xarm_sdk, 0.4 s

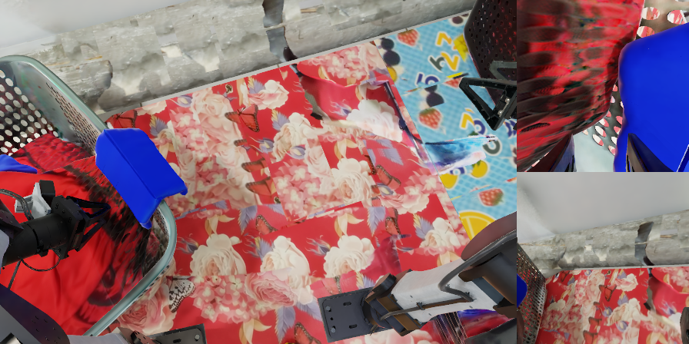R 299 -389 488, 79 52 -32, 38 -83 -42, 98. L 274 268 244, 33 -57 -75, 50 -57 65, 34. Camera 58 1 1009, 30 -6 -95, -20 -98 0
right.set_servo_cartesian([298.7, -388.8, 487.9, -127.9, -58.1, -23.0])
right.set_gripper_position(850)
left.set_servo_cartesian([274.5, 268.0, 244.2, 139.0, 5.8, 36.5])
left.set_gripper_position(296)

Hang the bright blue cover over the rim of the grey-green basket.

right.set_servo_cartesian([298.7, -388.8, 487.9, -127.8, -58.1, -23.1])
left.set_servo_cartesian([266.7, 279.6, 290.1, 139.1, 6.1, 36.7])
left.set_gripper_position(434)
